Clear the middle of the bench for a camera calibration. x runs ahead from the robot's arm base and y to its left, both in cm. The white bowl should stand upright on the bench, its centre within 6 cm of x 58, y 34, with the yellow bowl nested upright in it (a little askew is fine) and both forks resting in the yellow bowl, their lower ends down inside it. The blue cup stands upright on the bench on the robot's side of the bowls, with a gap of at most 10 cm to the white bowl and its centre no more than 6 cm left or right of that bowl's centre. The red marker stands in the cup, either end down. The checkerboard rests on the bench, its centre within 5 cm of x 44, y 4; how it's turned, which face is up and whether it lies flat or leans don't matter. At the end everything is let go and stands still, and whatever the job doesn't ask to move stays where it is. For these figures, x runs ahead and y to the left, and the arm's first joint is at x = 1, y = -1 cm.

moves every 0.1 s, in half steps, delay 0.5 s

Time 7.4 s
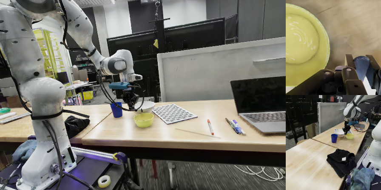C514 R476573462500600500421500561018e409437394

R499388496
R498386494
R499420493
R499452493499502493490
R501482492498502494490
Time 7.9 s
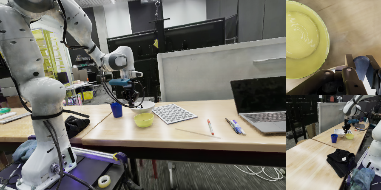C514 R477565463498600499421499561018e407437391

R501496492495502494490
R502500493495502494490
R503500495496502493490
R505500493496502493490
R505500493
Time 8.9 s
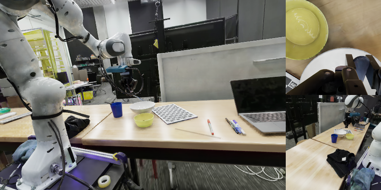C514 R476550463499600500420499560018e401436383

hold
hold
hold
hold
R497496487501506502490
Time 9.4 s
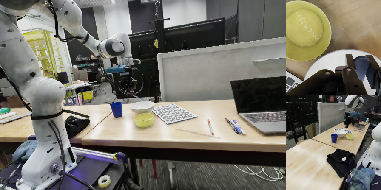C514 R476550462500600499421501561018e400436383

R492492475503512500490
R483496443506530495490
R472502416509542492490
R466508403511548491490
R461510399512548490490
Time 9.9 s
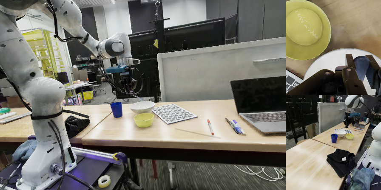C514 R476550462501600500421501561018e400437382

R461518409511544488490
R463526421509540489490
R470546438508532491490
R478560450506528492490
R488568468503518495490
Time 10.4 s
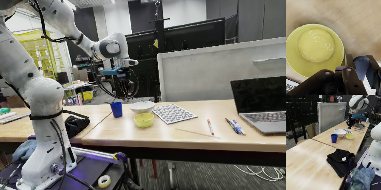C514 R474552448504600503438501579018e391438374

R494570481503512497490
R502568493502508499490
R510570499
R514572501
R515574503
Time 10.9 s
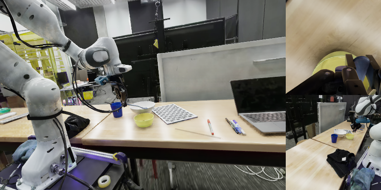C514 R469561436511599505456500590018e381441367

R517566501
R517558501
R516538500
R516522500
R516510500
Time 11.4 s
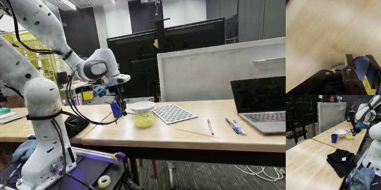C514 R469572436514599507458499591018e386439372

R513506497
R513506497
R513506497
R510506496
R507506496
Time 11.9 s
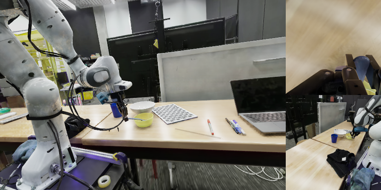C514 R469578436513599507458499591018e394437379

R505506496
R500504497
R497502497
R496502498
R494500500
R494500500
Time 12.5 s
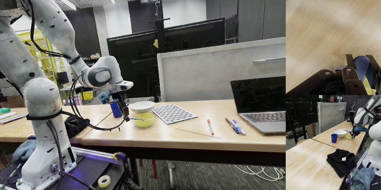C514 R471579436513599506459500591018e395437380

R494500500
R494500500
R494500500
R496500501
R496500501
R496500501500500500521
R496500501500500500521
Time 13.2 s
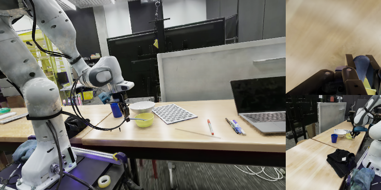C514 R471579436513599506459500591018e396437381

R496500501500500500521
R501496504502500499511
R504494505
R504494505
R504494505
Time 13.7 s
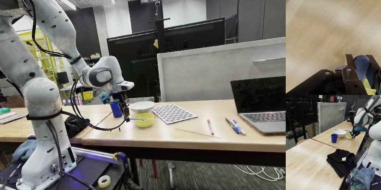C514 R471579436512599505459500591023e396437381

R504494505
R504494505
R504494505
R504496505
R503498503
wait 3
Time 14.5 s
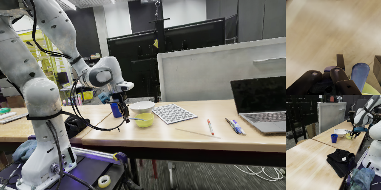C514 R470580436511599505459500591038e396437381

hold
R500478500
R500456500
R499434508
R499418517496500501500
R501428550489500499500
R504442581482502500500
R508464623472502498500
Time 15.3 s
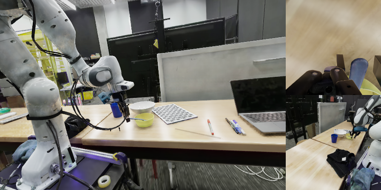C514 R471578436513599506459500591038e394437379

R517482652465502499500
R524498672459502498500
R533510683456504501500
R537516687456504501500
R543520690456506501500
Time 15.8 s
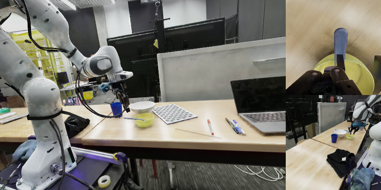C514 R472565446516599501460505591038e391438379

R542522680456506501500
R540522672459506501500
R536524649463504500500
R532522629469504501500
R526522597474504501500
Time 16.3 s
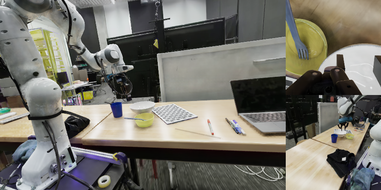C514 R474560474520596482461525589038e404438398

R520520572479504503500
R515518542484502503500
R511516522490502504500
R507514508491500502500
R504512499493500504500
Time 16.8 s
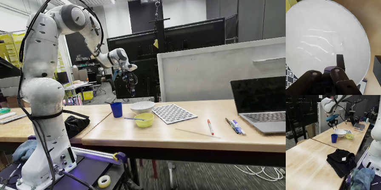C514 R479560503521590462464544582038e421449425

R502512496493500504500
R499514496493500504500
R500516497494498502500
R500512500
R500506500
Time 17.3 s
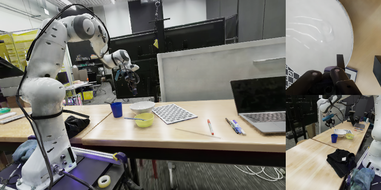C514 R481560509521589458465546581038e425455433

hold
hold
R500496500
hold
hold
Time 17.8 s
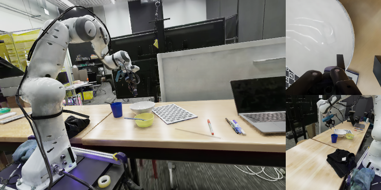C514 R481563508520587455465549580038e426457435

hold
R500498497
hold
hold
hold
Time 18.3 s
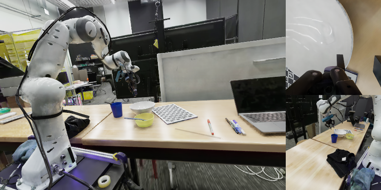C514 R481562509520587456464549580038e426457435

R506524482
R509544471
R511560464
R511554472
R510550478
R508546482
R508544485
R507540486
R508536488
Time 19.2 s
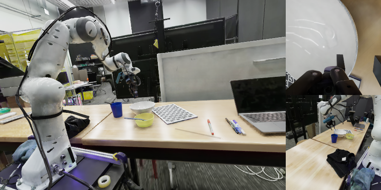C514 R482567504520587454463550579038e427457435

R508534491
R509532492505504496500
R508532493505504496500
R508532493505504496500
R506528495505504496500
